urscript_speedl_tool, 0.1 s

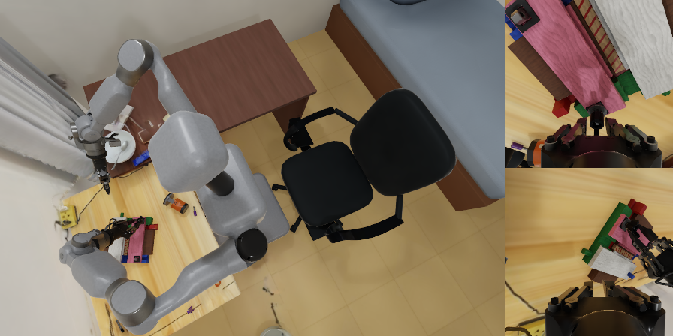R -634 1056 230, -5 72 -70, 57 -55 -61, 14. L -519 1141 109, 26 87 42, -87 2 50, 26. Camera 1188, 0 95 31, 100 0 0

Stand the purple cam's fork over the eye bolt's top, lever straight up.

speedl(in_tool([0.000, 0.000, 0.000, 0.00, 0.00, 0.00]), a=5) # right
rq_move(216) # right
speedl(in_tool([-0.006, 0.002, -0.099, 0.00, 0.00, 0.00]), a=5) # left
rq_move(181) # left
